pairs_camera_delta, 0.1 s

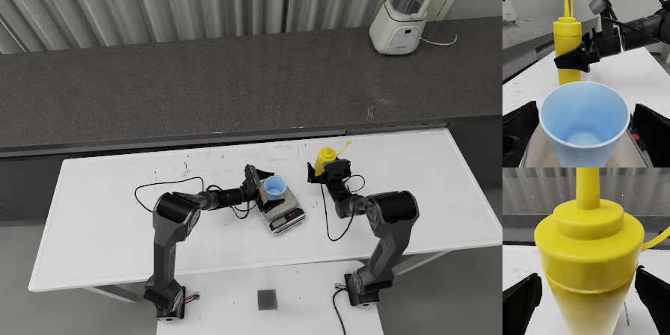R 264 -16 1077, -18 -65 74, 98 -17 8, 100. L 85 71 1021, 94 -14 32, 29 83 -48, 99. Camera 1018, -1 -51 -86

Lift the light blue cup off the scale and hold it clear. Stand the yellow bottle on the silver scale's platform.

R: position x=+0 y=+0 z=+0 | L: position x=-1 y=-1 z=+0 rotation rx=-0.1 ry=-0.2 rz=-0.4 grip=+1
